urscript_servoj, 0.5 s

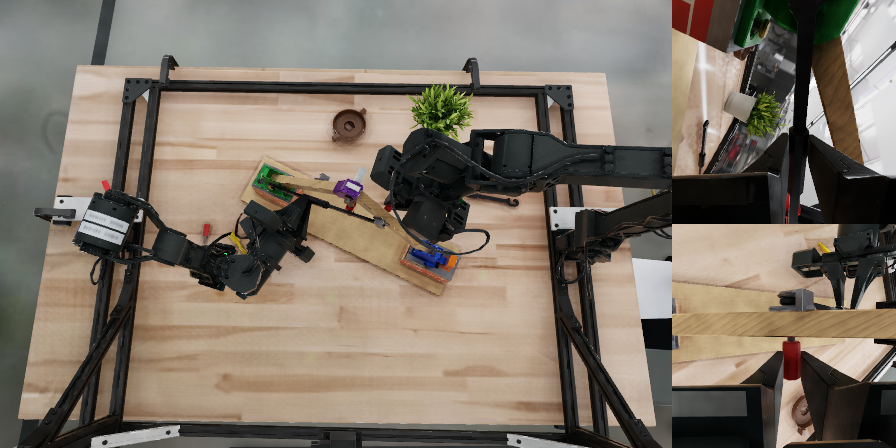R joints -8 88 72 -42 -6 -76, 39 -81 187, -2 54 -84, 36 79 50, 12. L joints -16 122 37 84 -73 -116, 56 75 117, 84 -55 0, 23 35 91, 13. Camera -170 12 913, 23 1 -97, 2 -100 0
servoj([-0.1360, 1.5301, 1.2543, -0.7357, -0.1032, -1.3214]) # right
rq_move(218) # right
servoj([-0.2852, 2.1220, 0.6476, 1.4708, -1.2785, -2.0200]) # left
rq_move(215) # left

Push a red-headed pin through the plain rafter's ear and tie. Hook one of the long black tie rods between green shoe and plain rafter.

servoj([-0.1176, 1.5392, 1.2676, -0.7455, -0.0848, -1.3083]) # right
rq_move(255) # right
rq_move(255) # left
